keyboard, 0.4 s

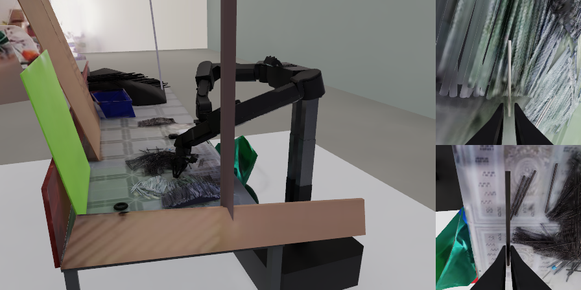R -72 660 1934, 0 100 0, -96 0 -28, 5. L -202 772 1685, -22 85 -48, -61 -50 -61, 13. Camera 795, 0 34 94, 100 0 0

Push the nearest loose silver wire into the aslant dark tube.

R> x5 L> d1 f2 s2
